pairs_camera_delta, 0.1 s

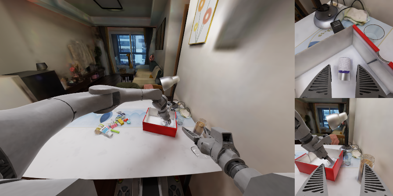R 281 185 499, 0 -16 99, 100 -1 0, 119. L 172 213 774, 27 57 77, 70 44 -57, 83. Base. Camera 614, 1 -87 -50

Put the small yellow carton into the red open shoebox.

R: position x=+0 y=+0 z=+0 | L: position x=-1 y=+0 z=+1 rotation rx=+0.0 ry=-0.1 rz=+0.0 grip=+2 | base forward=+0 left=+0 turn_left=+0.0
